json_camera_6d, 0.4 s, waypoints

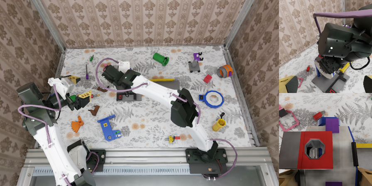R -71 -80 939, 2 -27 96, 100 -3 -3, 56. L -222 -26 698, 70 -52 48, 68 68 -26, 72. Camera 948, -3 -49 -87
{"right": {"position": [-0.071, -0.080, 0.939], "rotation": [-0.035, -0.961, -0.273, 0.999, -0.028, -0.029], "gripper": 0.056}, "left": {"position": [-0.222, -0.026, 0.698], "rotation": [0.198, -0.512, -0.836, 0.682, 0.684, -0.258], "gripper": 0.072}}

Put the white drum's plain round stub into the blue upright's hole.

{"right": {"position": [-0.071, -0.080, 0.939], "rotation": [-0.036, -0.961, -0.273, 0.999, -0.029, -0.029], "gripper": 0.015}, "left": {"position": [-0.211, -0.022, 0.692], "rotation": [0.281, -0.448, -0.849, 0.632, 0.752, -0.187], "gripper": 0.073}}
